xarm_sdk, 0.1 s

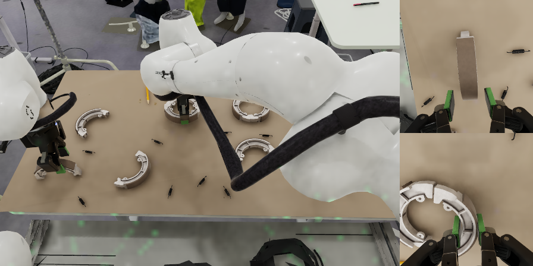R 529 67 30, 1 1 -100, -99 -12 -1, 21. L 336 383 61, 0 1 -100, 99 12 0, 46. Camera -124 -6 705, 66 2 -75, 1 -100 -2
right.set_servo_cartesian([529.3, 66.6, 30.0, -179.4, 0.4, -83.2])
right.set_gripper_position(220)
left.set_servo_cartesian([336.2, 383.0, 60.6, -179.8, -0.4, 97.0])
left.set_gripper_position(475)

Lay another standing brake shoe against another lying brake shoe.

right.set_servo_cartesian([534.6, 68.3, 19.2, -179.1, 0.8, -83.1])
right.set_gripper_position(0)
left.set_servo_cartesian([336.8, 382.2, 46.2, -180.0, -0.2, 97.0])
left.set_gripper_position(473)
